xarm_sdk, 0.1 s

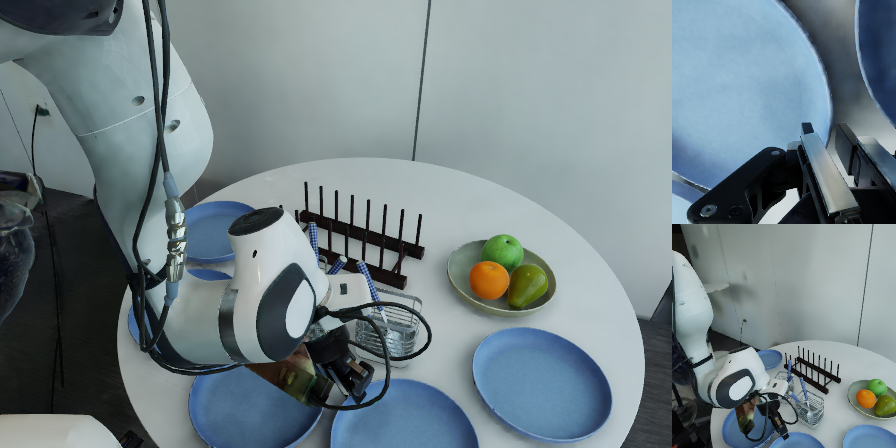R 443 -84 40, 11 -33 -94, 32 91 -28, 22. Camera 10 -251 710, 73 33 -60, 41 -91 0
arm.set_servo_cartesian([442.6, -83.6, 39.5, -163.5, 11.5, 164.2])
arm.set_gripper_position(215)

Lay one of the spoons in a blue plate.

arm.set_servo_cartesian([446.0, -56.8, 93.2, -162.8, 9.6, 167.3])
arm.set_gripper_position(349)
